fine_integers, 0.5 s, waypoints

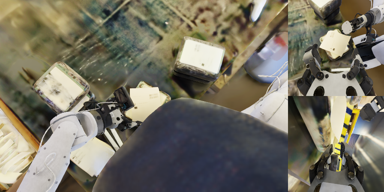R 230 -186 81, 98 10 -14, 13 14 98, 24. L 305 -88 165, -25 -77 -58, -95 30 0, 100. Camera 175 -6 979, 16 -17 -97, -72 -69 0
22999,-18634,8071,11500,14510,11243,2416,30486,-8790,16464,13500,-18426,6869,10004

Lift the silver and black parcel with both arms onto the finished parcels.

21591,-19670,8065,11666,14692,11153,2957,30490,-8787,16466,13496,-18439,6867,10018
